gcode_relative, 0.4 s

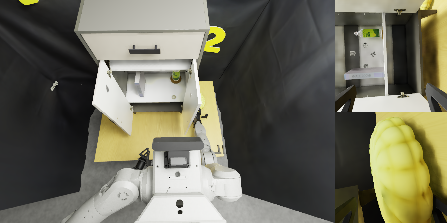R 632 -255 59, 94 -8 -32, -32 2 -95, 89. L 202 189 320, 90 -43 -10, -9 4 -100, 86. Camera 60 31 1607, 33 0 -94, -2 -100 -1

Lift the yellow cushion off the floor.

T1 G91 G1 X1.0 Y1.4 Z-0.8 A0.0 B0.0 C0.0 S89.6
T2 G91 G1 X0.0 Y0.0 Z0.0 A0.0 B0.0 C0.0 S86.2
